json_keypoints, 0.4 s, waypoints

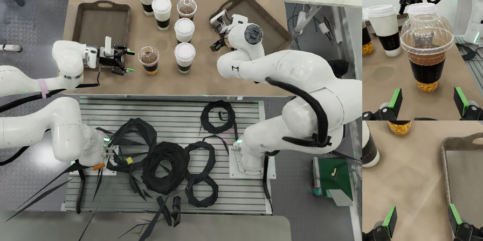R 476 -223 97, 49 19 -85, 59 -79 17, 82. L 361 189 81, 2 -94 -34, -100 -3 0, 83. Camera -202 -28 1102, 26 -1 -97, 1 -100 1
{"right": {"points": [416.9, -245.8, 199.2, 446.2, -182.9, 88.8, 506.3, -263.7, 106.0]}, "left": {"points": [358.5, 302.2, 122.3, 309.9, 188.2, 81.4, 412.7, 190.8, 81.4]}}

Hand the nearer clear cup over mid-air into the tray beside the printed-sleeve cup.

{"left": {"points": [358.6, 223.4, 84.9, 310.5, 109.3, 43.6, 413.3, 112.2, 43.8]}}
